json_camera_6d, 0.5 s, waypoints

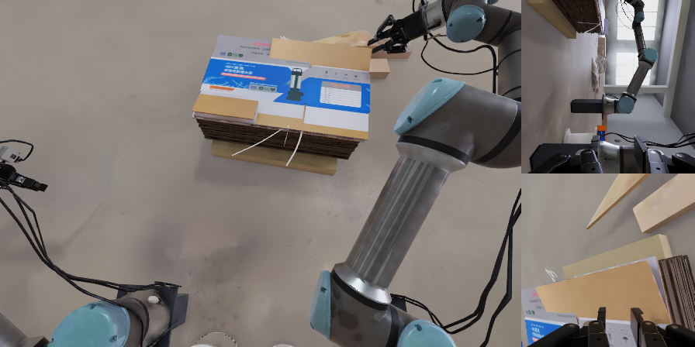R 406 -458 881, -62 7 78, 68 55 48, 30. L -681 35 745, 97 24 -11, -1 -38 -92, 40. Camera 999, -2 -38 -93
{"right": {"position": [0.406, -0.458, 0.881], "rotation": [0.402, -0.829, 0.388, 0.678, 0.555, 0.483], "gripper": 0.030}, "left": {"position": [-0.681, 0.035, 0.745], "rotation": [0.262, -0.893, 0.366, -0.008, -0.381, -0.925], "gripper": 0.040}}

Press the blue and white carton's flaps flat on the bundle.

{"right": {"position": [0.387, -0.506, 0.877], "rotation": [0.499, -0.805, 0.321, 0.677, 0.593, 0.436], "gripper": 0.030}, "left": {"position": [-0.681, 0.035, 0.745], "rotation": [0.262, -0.893, 0.366, -0.008, -0.381, -0.924], "gripper": 0.040}}
